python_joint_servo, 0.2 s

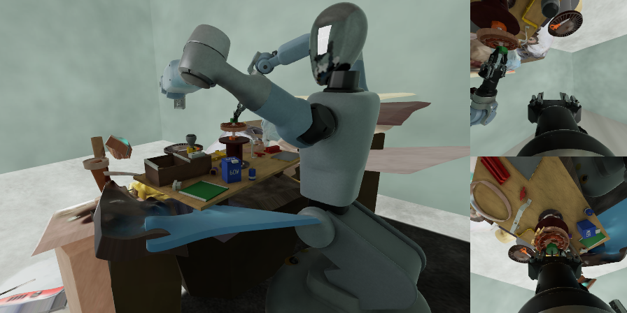R joints -75 -77 50 100 -41 34 25, 515 -54 855, 36 35 -87, -70 72 0, 39. L joints 92 37 -65 -96 66 11 -26, 625 108 1025, 62 -78 0, 78 62 9, 55. Camera -327 901 1052, 63 -72 -29, -75 -66 -1
right.servo_j([-1.303, -1.340, 0.870, 1.751, -0.723, 0.593, 0.441])
right.gripper.move(0.039)
left.servo_j([1.612, 0.642, -1.130, -1.678, 1.148, 0.194, -0.450])
left.gripper.move(0.055)

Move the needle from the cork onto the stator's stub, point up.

right.servo_j([-1.309, -1.339, 0.869, 1.761, -0.719, 0.581, 0.431])
right.gripper.move(0.000)
